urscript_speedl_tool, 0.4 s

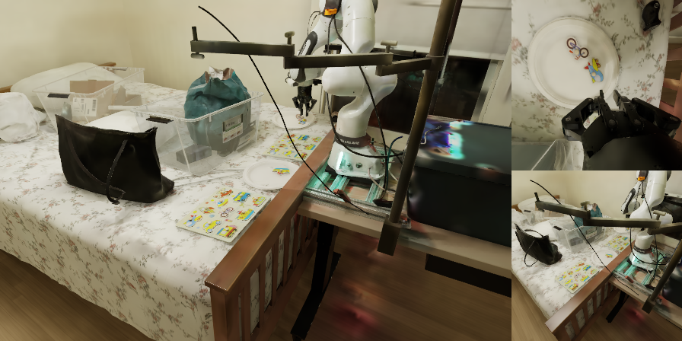R 269 629 1756, 7 100 6, 84 -2 -54, 28. Camera 718, 0 49 87, 100 0 0

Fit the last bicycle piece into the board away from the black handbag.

speedl(in_tool([0.162, -0.117, 0.012, 0.02, 0.04, 0.10]), a=5)
rq_move(173)
